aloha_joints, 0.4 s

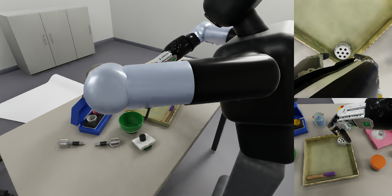R joints -106 -34 96 -79 6 25 33, 395 -9 39, 0 0 -100, 66 75 0, 56, tips 1 8 146, -9 80 135, -10 40 76, -28 43 76, -45 48 72. L joints -89 67 -81 -83 -68 6 -18, 493 264 135, 75 31 -58, 38 -92 1, 19, tips -21 24 138, -11 61 125, 0 49 79, 16 48 69, 34 54 70. Camera -32 591 496, 49 -67 -56, -81 -59 0
[-1.555, 1.173, -1.406, -1.444, -1.179, 0.100, -0.315, 0.20, -0.021, 0.024, 0.138, -0.011, 0.061, 0.125, 0.000, 0.049, 0.079, 0.016, 0.048, 0.069, 0.034, 0.054, 0.070, -1.858, -0.591, 1.679, -1.374, 0.106, 0.434, 0.571, 0.57, 0.001, 0.008, 0.146, -0.009, 0.080, 0.135, -0.010, 0.040, 0.076, -0.028, 0.043, 0.076, -0.045, 0.048, 0.072]

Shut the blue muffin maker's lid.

[-1.546, 1.181, -1.422, -1.491, -1.221, 0.154, -0.350, 0.16, -0.021, 0.024, 0.138, -0.011, 0.060, 0.125, 0.000, 0.049, 0.079, 0.016, 0.048, 0.069, 0.034, 0.054, 0.070, -1.858, -0.591, 1.679, -1.374, 0.106, 0.434, 0.571, 0.63, 0.001, 0.008, 0.146, -0.009, 0.079, 0.135, -0.010, 0.040, 0.076, -0.028, 0.043, 0.076, -0.045, 0.048, 0.072]
